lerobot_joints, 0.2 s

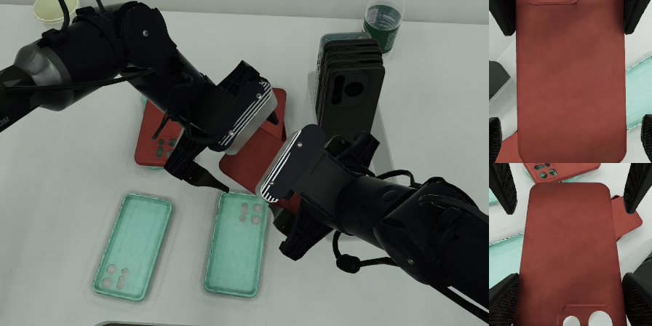R joints 39 85 -47 -6 15 -18, 301 -67 163, 54 40 -74, 80 -53 30, 72. L joints -31 113 -92 -29 60 109, 347 -2 155, 0 -51 -86, -80 52 -30, 98. Camera 20 -28 691, 50 4 -86, 8 -100 0
{"right_j1.pos": 38.9, "right_j2.pos": 85.0, "right_j3.pos": -46.7, "right_j4.pos": -6.4, "right_j5.pos": 15.1, "right_j6.pos": -18.4, "right_grip.pos": 72, "left_j1.pos": -30.5, "left_j2.pos": 113.2, "left_j3.pos": -92.3, "left_j4.pos": -29.3, "left_j5.pos": 60.1, "left_j6.pos": 108.8, "left_grip.pos": 99}

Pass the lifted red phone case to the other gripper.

{"right_j1.pos": 38.9, "right_j2.pos": 85.0, "right_j3.pos": -46.7, "right_j4.pos": -6.4, "right_j5.pos": 15.1, "right_j6.pos": -18.4, "right_grip.pos": 62, "left_j1.pos": -30.5, "left_j2.pos": 113.2, "left_j3.pos": -92.3, "left_j4.pos": -29.3, "left_j5.pos": 60.1, "left_j6.pos": 108.8, "left_grip.pos": 63}
